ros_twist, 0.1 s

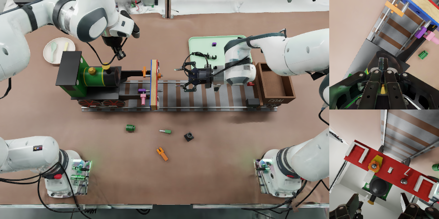R 387 -27 201, 7 97 -23, -88 -5 -48, 71. L 426 225 320, 1 2 -100, -84 -55 -2, 0. Camera -92 21 1039, 35 1 -94, 0 -100 -1

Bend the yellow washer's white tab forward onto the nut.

right_twist: {linear: {x: -0.055, y: -0.038, z: 0.069}, angular: {x: -0.43, y: -1.12, z: 0.31}}
right_gripper: {position: 0.070}
left_twist: {linear: {x: -0.009, y: -0.209, z: -0.118}, angular: {x: -0.03, y: 0.00, z: -0.89}}
left_gripper: {position: 0.000}
